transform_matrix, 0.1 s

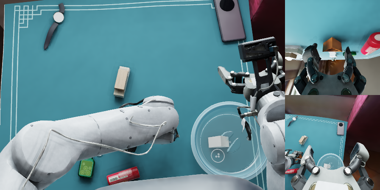R 461 -251 284, 82 10 -56, 14 -99 3, 121. L 350 48 28, 4 35 -94, -99 11 0, 79. Camera 185 6 1092, 25 -2 -97, -7 -100 0
right matrix: 0.547 0.143 0.825 0.461 0.108 -0.989 0.100 -0.251 0.830 0.034 -0.557 0.284; gripper: 0.121
left matrix: -0.099 -0.994 0.037 0.350 -0.931 0.106 0.350 0.048 -0.352 0.000 -0.936 0.028; gripper: 0.079

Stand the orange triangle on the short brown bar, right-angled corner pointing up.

left matrix: -0.101 -0.994 0.038 0.350 -0.931 0.108 0.348 0.048 -0.350 -0.001 -0.937 0.021; gripper: 0.080
